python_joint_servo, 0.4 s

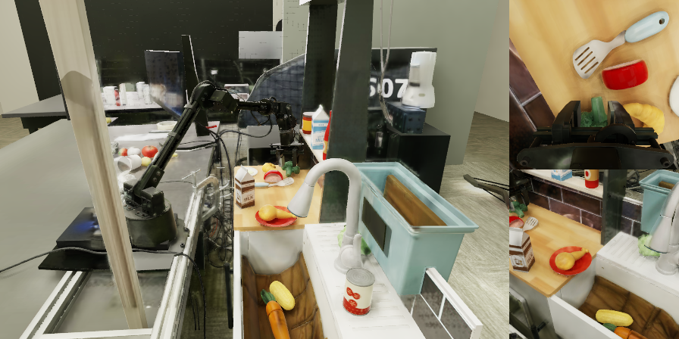R joints 46 45 -33 -6 76 -18, 333 320 189, 11 -5 -99, -91 40 -12, 31. Camera 189 -618 543, 4 93 -37, 100 -5 -2
arm.servo_j([0.804, 0.788, -0.574, -0.111, 1.322, -0.322])
arm.gripper.move(0.031)

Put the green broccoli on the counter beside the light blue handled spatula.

arm.servo_j([0.808, 0.777, -0.528, -0.109, 1.275, -0.318])
arm.gripper.move(0.032)
